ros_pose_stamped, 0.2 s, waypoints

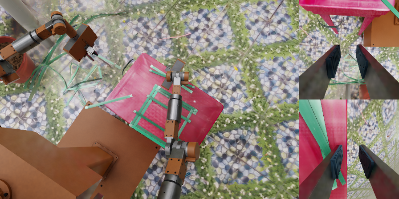R 663 -125 36, 44 -1 -90, 90 -2 44, 28. L 478 288 114, 1 -34 -94, -100 0 -1, 27. Camera 241 -193 1164, 18 10 -98, 53 -85 2
right_pose: {position: {x: 0.6634, y: -0.1248, z: 0.0361}, orientation: {x: 0.695, y: 0.682, z: 0.160, w: 0.163}}
right_gripper: {position: 0.0280}
left_pose: {position: {x: 0.4783, y: 0.2881, z: 0.1145}, orientation: {x: 0.696, y: -0.696, z: 0.125, w: 0.121}}
left_gripper: {position: 0.0274}

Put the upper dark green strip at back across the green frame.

right_pose: {position: {x: 0.6616, y: -0.1251, z: 0.0262}, orientation: {x: 0.694, y: 0.684, z: 0.159, w: 0.160}}
left_pose: {position: {x: 0.4783, y: 0.2882, z: 0.1145}, orientation: {x: 0.696, y: -0.696, z: 0.125, w: 0.121}}
left_gripper: {position: 0.0275}
